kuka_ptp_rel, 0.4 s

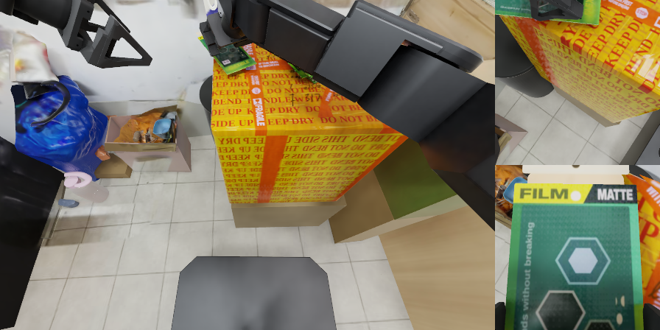R joints -71 1 70 -60 -60 -23 60, 742 86 29, 51 31 -80, 51 -86 0, 83. L joints 49 -51 -29 104 79 -18 -79, 569 227 131, 40 -53 -74, -80 -59 -1, 99. Torso joints 120. Base. Camera 219 26 327, 50 0 -87, 1 -100 0

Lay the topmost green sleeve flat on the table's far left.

R: PTP_REL {A1 0.23, A2 -0.05, A3 0.00, A4 0.07, A5 0.05, A6 -0.01, A7 0.07}
R: GRIP(76.5)
